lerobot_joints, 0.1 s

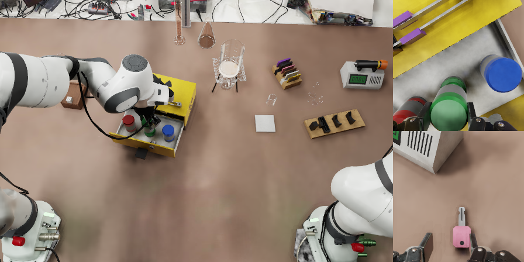R joints -36 43 -13 -97 53 133 -115, 528 -964 41, 37 24 -90, 51 -86 -2, 48. L joints -49 10 0 -132 1 141 -6, 348 140 133, -1 1 -100, -70 -72 0, 46. Camera -198 -30 1184, 44 -1 -90, 2 -100 2
{"right_j1.pos": -35.5, "right_j2.pos": 43.5, "right_j3.pos": -12.9, "right_j4.pos": -96.9, "right_j5.pos": 52.8, "right_j6.pos": 132.7, "right_j7.pos": -115.3, "right_grip.pos": 54, "left_j1.pos": -48.8, "left_j2.pos": 10.0, "left_j3.pos": -0.1, "left_j4.pos": -131.8, "left_j5.pos": 1.5, "left_j6.pos": 140.8, "left_j7.pos": -5.6, "left_grip.pos": 52}

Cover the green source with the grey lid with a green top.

{"right_j1.pos": -35.8, "right_j2.pos": 47.0, "right_j3.pos": -12.2, "right_j4.pos": -93.4, "right_j5.pos": 53.4, "right_j6.pos": 133.8, "right_j7.pos": -115.4, "right_grip.pos": 54, "left_j1.pos": -48.9, "left_j2.pos": 11.0, "left_j3.pos": -0.1, "left_j4.pos": -132.9, "left_j5.pos": 1.7, "left_j6.pos": 143.7, "left_j7.pos": -5.9, "left_grip.pos": 6}
